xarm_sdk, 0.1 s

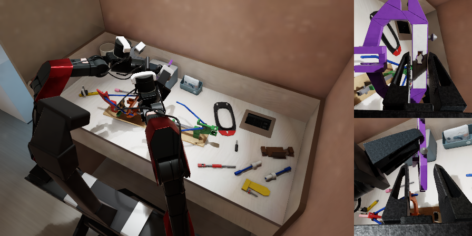R 393 6 263, 89 37 -25, 21 -84 -50, 27. L 444 24 268, 66 -69 -30, -18 -53 83, 18. Camera -192 -428 854, 57 35 -74, 52 -85 0
right.set_servo_cartesian([393.4, 6.1, 263.1, -116.4, -56.2, -44.8])
right.set_gripper_position(227)
left.set_servo_cartesian([443.8, 23.9, 267.5, 109.9, -28.1, 33.7])
left.set_gripper_position(151)

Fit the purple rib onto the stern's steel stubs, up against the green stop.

right.set_servo_cartesian([402.0, 9.1, 260.3, -116.7, -56.3, -44.7])
right.set_gripper_position(237)
left.set_servo_cartesian([443.9, 23.9, 267.4, 110.0, -28.1, 33.7])
left.set_gripper_position(0)
